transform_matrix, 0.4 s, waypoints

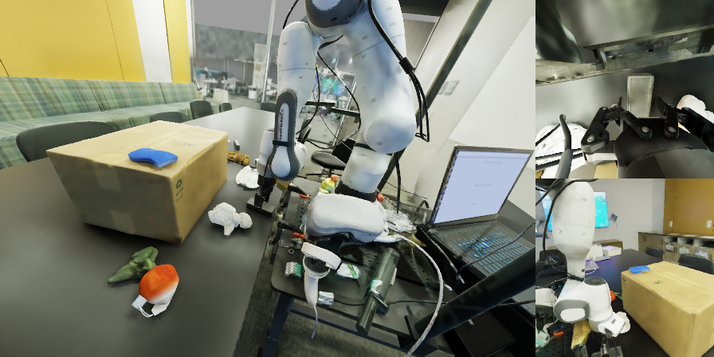R 315 -33 29, 1 -1 -100, 13 99 -1, 76. Camera 194 565 512, 17 -86 -49, -95 -27 15
matrix: -0.991 0.132 0.005 0.315 0.132 0.991 -0.007 -0.033 -0.006 -0.006 -1.000 0.029; gripper: 0.076

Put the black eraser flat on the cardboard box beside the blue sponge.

matrix: -0.991 0.132 -0.006 0.318 0.132 0.991 -0.001 -0.033 0.006 -0.001 -1.000 0.018; gripper: 0.031
